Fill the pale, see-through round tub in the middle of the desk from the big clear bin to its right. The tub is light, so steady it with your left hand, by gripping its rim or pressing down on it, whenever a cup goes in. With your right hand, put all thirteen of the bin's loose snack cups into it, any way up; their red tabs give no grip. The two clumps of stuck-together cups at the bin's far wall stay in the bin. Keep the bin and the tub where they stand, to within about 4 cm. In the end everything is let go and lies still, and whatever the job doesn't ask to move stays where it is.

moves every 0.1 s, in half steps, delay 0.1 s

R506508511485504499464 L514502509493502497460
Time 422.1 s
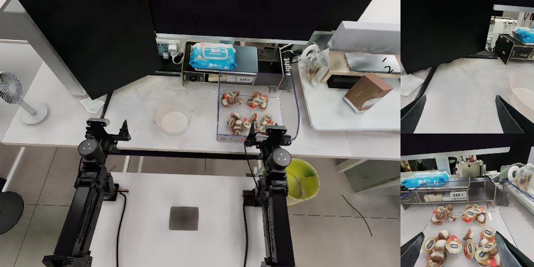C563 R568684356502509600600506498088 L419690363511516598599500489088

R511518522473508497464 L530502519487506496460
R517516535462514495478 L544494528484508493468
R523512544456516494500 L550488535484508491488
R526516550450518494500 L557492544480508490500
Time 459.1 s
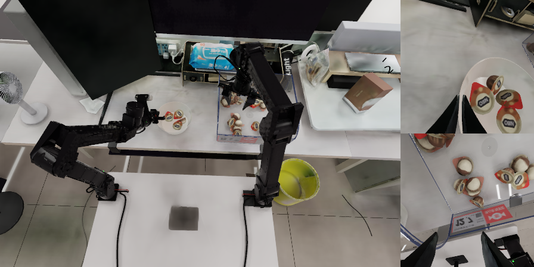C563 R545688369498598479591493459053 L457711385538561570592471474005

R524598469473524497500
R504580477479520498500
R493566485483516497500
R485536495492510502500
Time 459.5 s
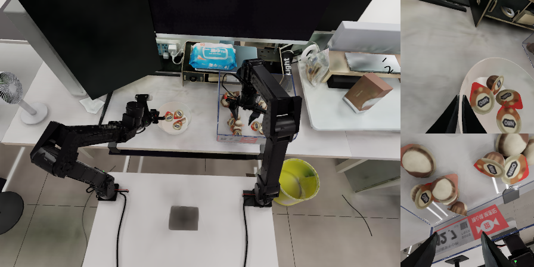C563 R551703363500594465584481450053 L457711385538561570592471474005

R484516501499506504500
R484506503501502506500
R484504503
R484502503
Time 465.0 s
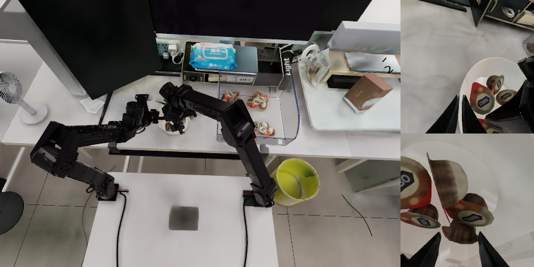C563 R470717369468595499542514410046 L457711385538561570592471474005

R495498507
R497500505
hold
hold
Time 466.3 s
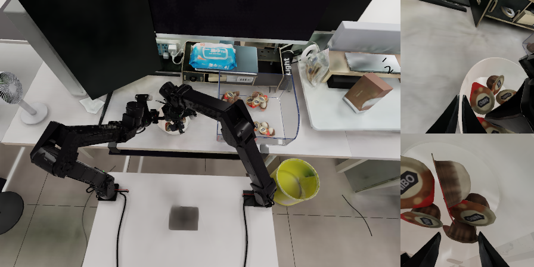C563 R472712369469595500541513410046 L457711385538561570592471474005

R564380502495514495500
R586382500492518491505
R601392496489520488505
R620410501487522486500
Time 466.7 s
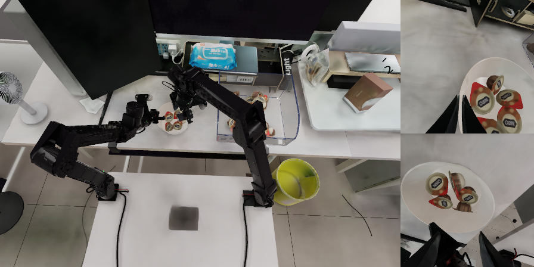C563 R484692371472596500533509406050 L457711385538561570592471474005

R629426503487522486500
R640448505489522488500
R642464507489520488500
R643484511489518488500
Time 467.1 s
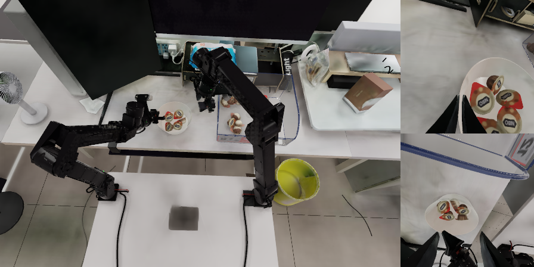C563 R513681374479598497515500401050 L457711385538561570592471474005

R643504511489518488500
R625544506489518488500
R606576502489516488500
R570596503494514491500
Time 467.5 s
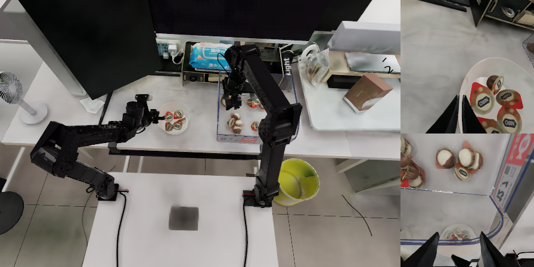C563 R535689375486599491503491400050 L457711385538561570592471474005

R545598503496514493500
R519578504501512494500
R507560503501510496500
R502532502500508498500
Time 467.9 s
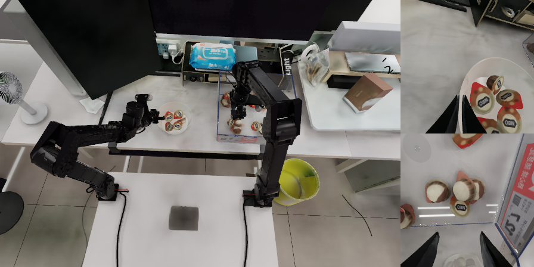C563 R540705375489599490496490401050 L457711385538561570592471474005

R500510502
hold
hold
hold
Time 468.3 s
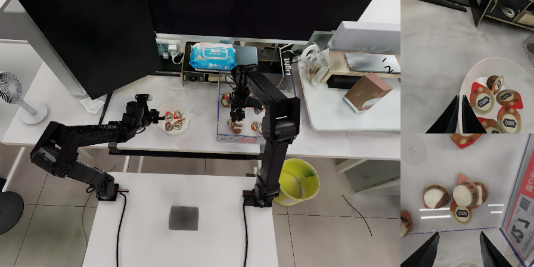C563 R540707375489599490494490401050 L457711385538561570592471474005

R502524498
R500552498
R498562498
R496558501
R496542501
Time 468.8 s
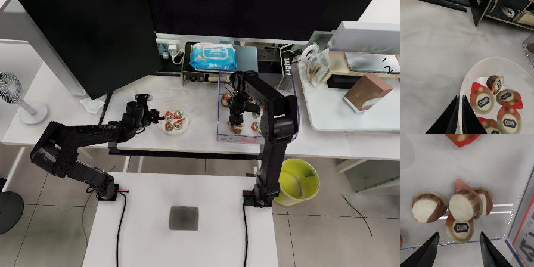C563 R540717374489599490494489401050 L457711385538561570592471474005

R496532501
R498516500502500500463
R500506498500500500463
R502502498500500498476
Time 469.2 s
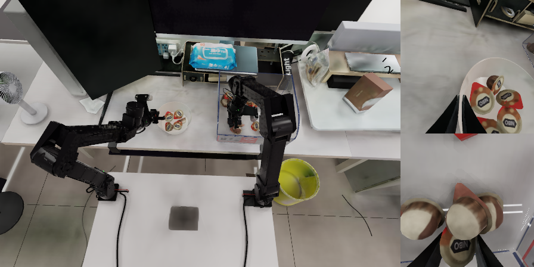C563 R540721374489599490494490401034 L457711385538561570592471474005

R502500498500500498480
R502500498500500500480
R500500498500500500480
hold
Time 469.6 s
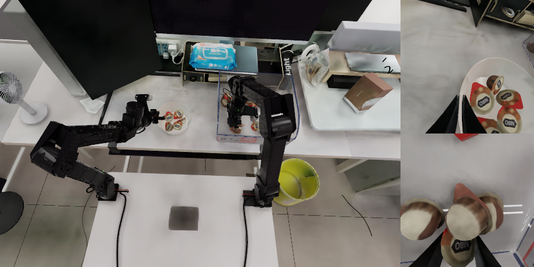C563 R540721374490599491494490401034 L457711385538561570592471474005

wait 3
R502468502500496500490
R505438503500494500490
R505414507507472503490
R505408507511452504490
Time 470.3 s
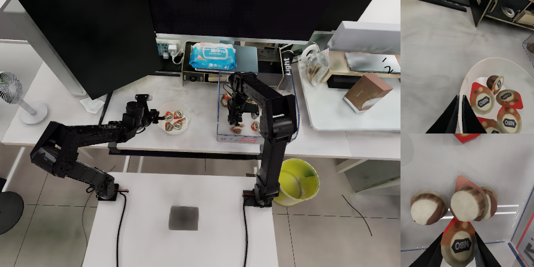C563 R540712375490599492500491400034 L457711385538561570592471474005

R501406506513440504490
R497402507513436504490
R489402506513434504490
R481406506513434506490
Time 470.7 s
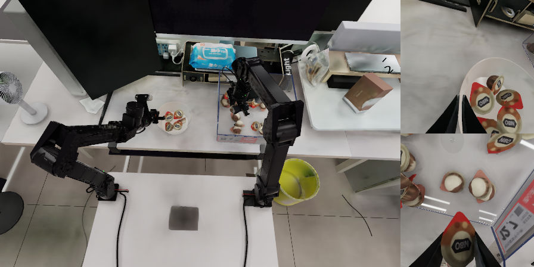C563 R539692379488599498541503409034 L457711385538561570592471474005

R459416508513434506490
R443428511513434506490
R420456510513434504490
R412476509513434504490
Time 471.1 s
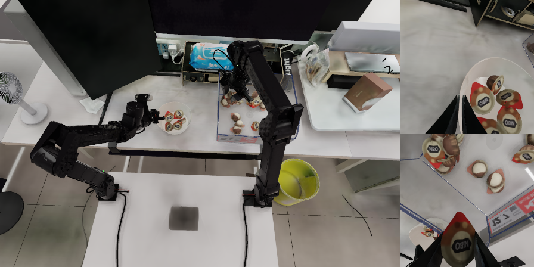C563 R530680381486599502570511430034 L457711385538561570592471474005

R404496511513436506490
R405510513513436506490
R405522517516436507490
R406528518518436507490
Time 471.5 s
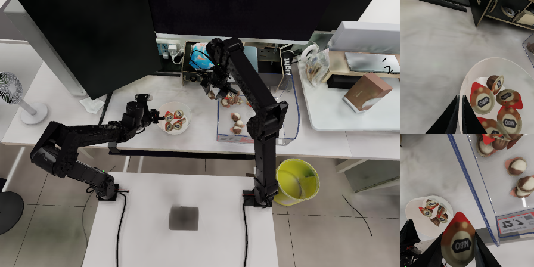C563 R512682383482598502592517464034 L457711385538561570592471474005

R408534518518436509490
R410538518518436509490
R412544517518436509490
R414548519518434509490
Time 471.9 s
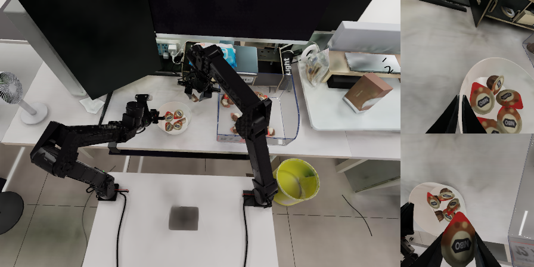C563 R496690385478597503597522504034 L457711385538561570592471474005

R418554516518434509490
R421558515518434511490
R429558514518438511490
R433556513518440511490
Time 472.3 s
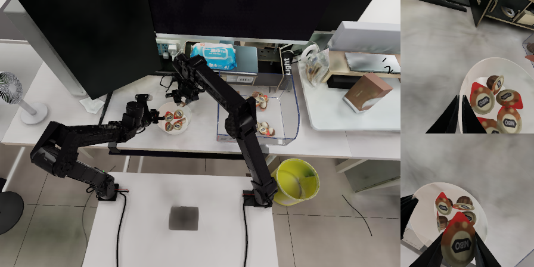C563 R482703387473596501587524543034 L457711385538561570592471474005

R443554511516452509490
R449552510512462508490
R461542510507478507490
R471534508505490505490
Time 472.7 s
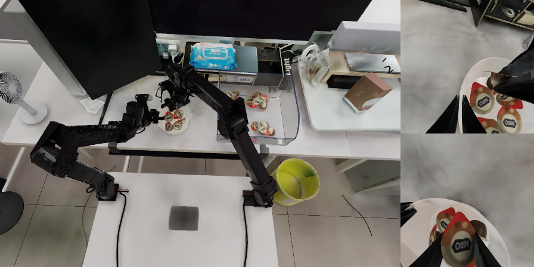C563 R474714388471596499574523564034 L457711385538561570592471474005

R479514506503496506514
R487504505503496506513
R493498504501498504509
R493496504
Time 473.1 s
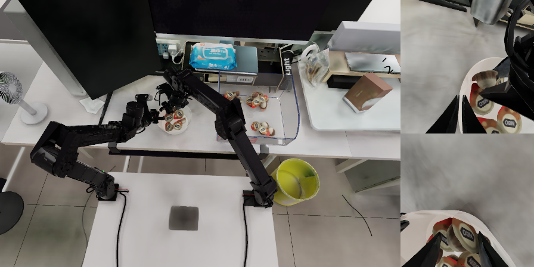C563 R472717389470595500573523564045 L457711385538561570592471474005

R493494504
R494496503
R496498501
hold
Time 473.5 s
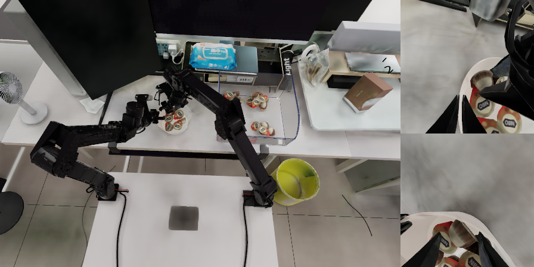C563 R471716389469595500572524565045 L457711385538561570592471474005

hold
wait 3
R514474499
R528446499
R554414494498510498500
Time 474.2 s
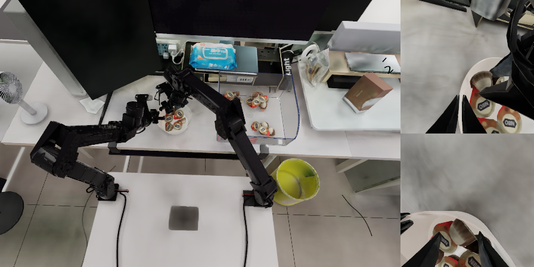C563 R473714389469595499572524565045 L457711385538561570592471474005

R571392490497522496500
R589394485493532493509
R600404480490536490509
R611418476487538488505
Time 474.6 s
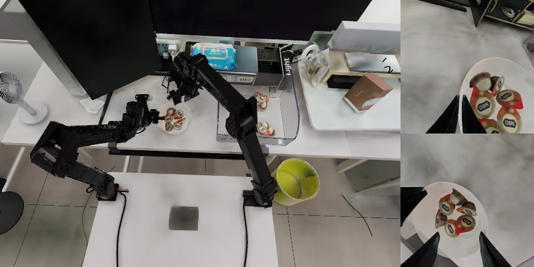C563 R488693388470596502582524552052 L457711385538561570592471474005

R617424475488538490500
R625436473490538490500
R629446471490538490500
R633468470490536490500
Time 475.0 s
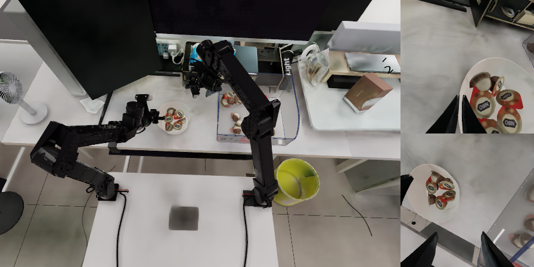C563 R511680383476597502593523530053 L457711385538561570592471474005

R634484468490536490500
R632516468490536490500
R628538469490536490500
R611566476492536489500
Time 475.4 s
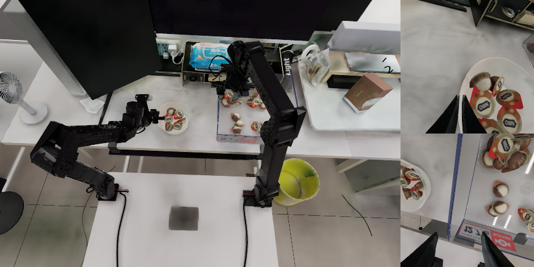C563 R537682377481598499598519506053 L457711385538561570592471474005

R596586481494536489500
R567594489496532491500
R546592495496530493500
R523574502499524494500
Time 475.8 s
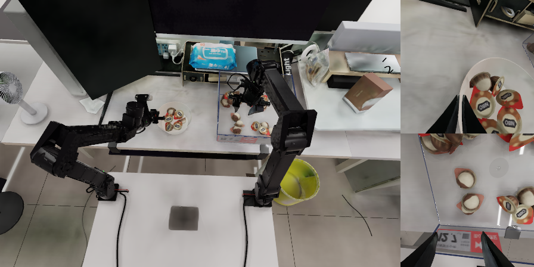C563 R551700372486599497598514485053 L457711385538561570592471474005

R511558502499520494500
R505532503499512496500
R504512501499506496500
R504502499
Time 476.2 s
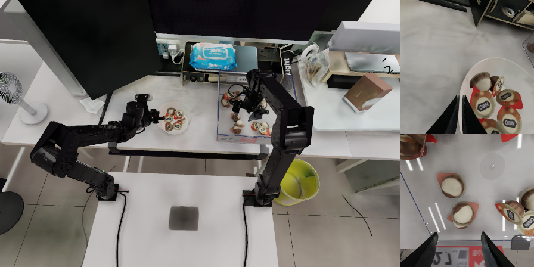C563 R552707373487599498596513477053 L457711385538561570592471474005

R504502497
R504502497
R503502495
R503502495
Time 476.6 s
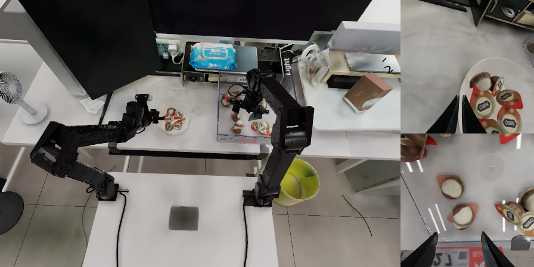C563 R552707373488599498596512476053 L457711385538561570592471474005

hold
hold
hold
R495526497
R491552498
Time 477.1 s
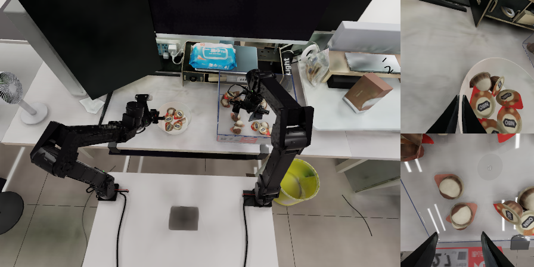C563 R552708372488599498596511476053 L457711385538561570592471474005

R491560504
R493558507
R495542507
R495532507
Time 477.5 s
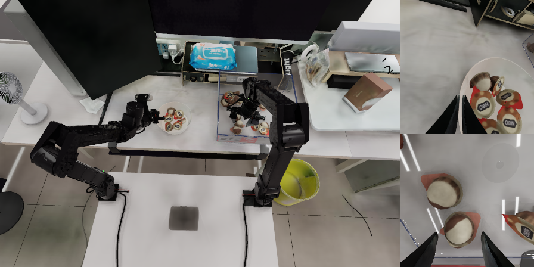C563 R551719371488599497597511476053 L457711385538561570592471474005

R497516507502500500460
R499508504502500500460
R498504502500500500474
R498504502500500500480
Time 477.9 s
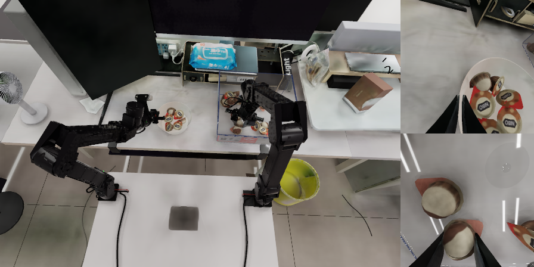C563 R550721372489599498597511476034 L457711385538561570592471474005

R498502502500500500480
R500502502500500500480
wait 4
R500470502
R500440500500502502490
R493404495499508504490
R484382491495516507490
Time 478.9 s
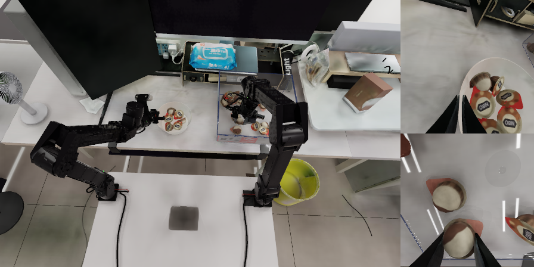C563 R550712373488599499596511475034 L457711385538561570592471474005

R463376487492522510490
R446378482490522510490
R423390480490524510490
R408402479490524510490
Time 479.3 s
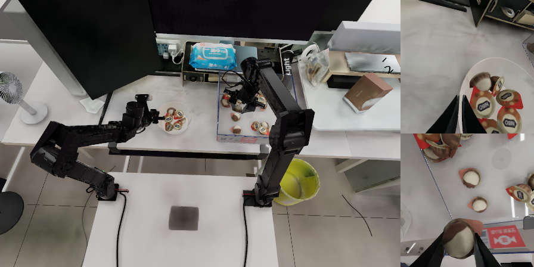C563 R540688374483598500591516463034 L457711385538561570592471474005

R386436480488526511490
R376464481487526509490
R369500487489528508490
R370522491491528508490
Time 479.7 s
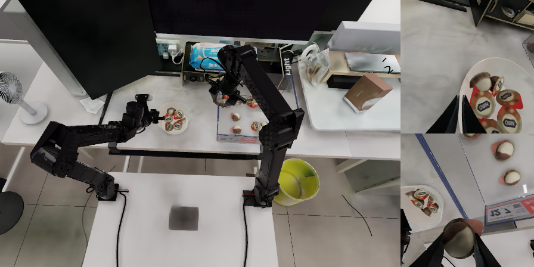C563 R513681371477597497584518448034 L457711385538561570592471474005

R375542498494528509490
R378552502496528511490
R387566504496528511490
R391576503496528511490
